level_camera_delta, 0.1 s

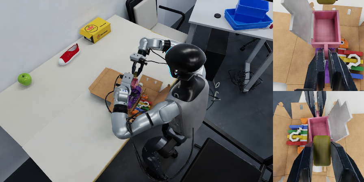R -4 778 685, -30 68 -67, -89 5 45, 23. L -30 812 613, 26 68 68, 94 -1 -34, 5. Camera 958, 0 81 59, 100 0 0

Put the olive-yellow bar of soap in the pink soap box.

R495493490498494504489 L500500500500500500495
